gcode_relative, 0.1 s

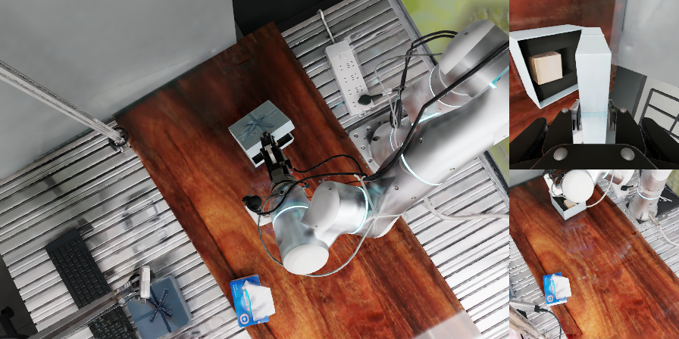R 361 -184 217, -19 -70 -69, 8 -71 70, 32. Camera 488 -27 1503, -4 -8 -100, -88 47 0

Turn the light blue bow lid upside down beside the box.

G91 G1 X0.5 Y6.3 Z1.3 A1.7 B0.0 C0.3 S31.0
